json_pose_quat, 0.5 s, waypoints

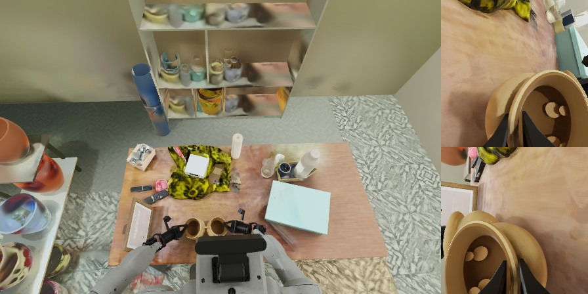R 349 -16 77, 32 84 -45, 10 -50 -86, 12. L 342 215 83, 51 -75 -42, -19 -58 79, 12. Camera 80 36 1452, 50 -3 -87, -4 -100 1
{"right": {"position": [0.349, -0.016, 0.077], "rotation": [0.500, -0.849, 0.041, -0.165], "gripper": 0.012}, "left": {"position": [0.342, 0.215, 0.083], "rotation": [0.456, 0.843, 0.040, 0.283], "gripper": 0.012}}

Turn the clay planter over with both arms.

{"right": {"position": [0.357, -0.014, 0.074], "rotation": [0.503, -0.848, 0.071, -0.151], "gripper": 0.007}, "left": {"position": [0.345, 0.202, 0.080], "rotation": [0.476, 0.837, 0.064, 0.260], "gripper": 0.008}}
